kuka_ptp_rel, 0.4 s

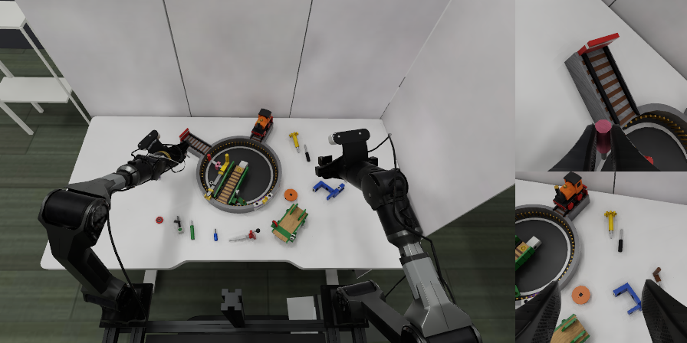R joints 12 62 -62 0 50 1, 299 -239 319, 71 18 -68, 22 -97 -2, 59. L joints -13 102 -55 6 0 -55, 447 202 113, 70 -18 -69, 37 -74 56, 10. Camera -106 -36 939, 51 -2 -86, 1 -100 3

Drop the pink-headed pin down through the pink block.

R: GRIP(59.3)
L: PTP_REL {A1 -2.03, A2 0.55, A3 3.05, A4 1.60, A5 -9.61, A6 12.93}
L: GRIP(0.0)
